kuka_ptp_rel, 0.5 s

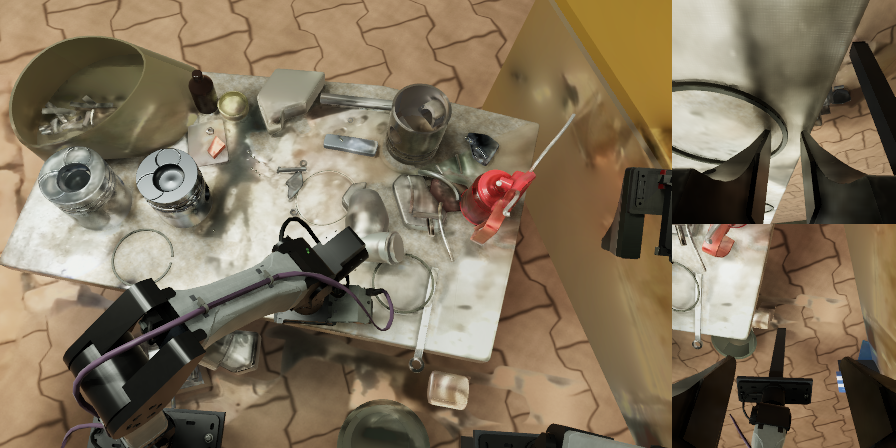R joints -10 86 109 -88 -6 -9, 274 -344 305, 44 3 -90, 2 -100 -3, 87. L joints -46 106 64 -48 0 44, 218 119 14, -1 1 -100, -100 0 1, 23. Camera 45 36 888, 36 1 -93, 7 -100 2

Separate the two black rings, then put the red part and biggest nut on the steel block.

L: PTP_REL {A1 0.01, A2 -4.37, A3 6.83, A4 -11.42, A5 0.00, A6 0.01}
L: GRIP(24.0)
